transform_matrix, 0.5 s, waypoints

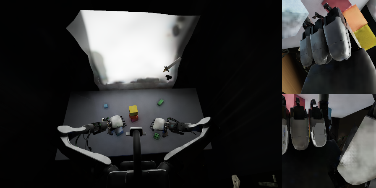R 282 -169 36, -46 30 -83, -56 -83 1, 75, tips 36 125 71, 41 23 78, 26 76 4, 40 74 -8, 53 73 -26. L 322 153 48, -47 -28 -84, 51 -86 0, 88, tips 31 -132 73, 32 -18 78, 20 -73 12, 33 -72 -2, 47 -71 -15. Camera -119 -6 1283, 53 -3 -85, -6 -100 0
right matrix: 0.687 -0.560 -0.462 0.282 -0.471 -0.828 0.303 -0.169 -0.553 0.009 -0.833 0.036; gripper: 0.075; thumb: 0.036 0.125 0.071; index: 0.041 0.023 0.078; middle: 0.026 0.076 0.004; ring: 0.040 0.074 -0.008; little: 0.053 0.073 -0.026
left matrix: 0.723 0.507 -0.469 0.322 0.426 -0.862 -0.276 0.153 -0.545 0.000 -0.839 0.048; gripper: 0.088; thumb: 0.031 -0.132 0.073; index: 0.032 -0.018 0.078; middle: 0.020 -0.073 0.012; ring: 0.033 -0.072 -0.002; little: 0.047 -0.071 -0.015

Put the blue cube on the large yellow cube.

right matrix: 0.688 -0.560 -0.462 0.282 -0.471 -0.829 0.303 -0.169 -0.553 0.010 -0.833 0.036; gripper: 0.072; index: 0.040 0.023 0.078
left matrix: 0.722 0.508 -0.470 0.322 0.426 -0.862 -0.276 0.152 -0.545 -0.001 -0.839 0.044; gripper: 0.009; thumb: 0.035 -0.110 0.072; index: 0.035 -0.034 0.076
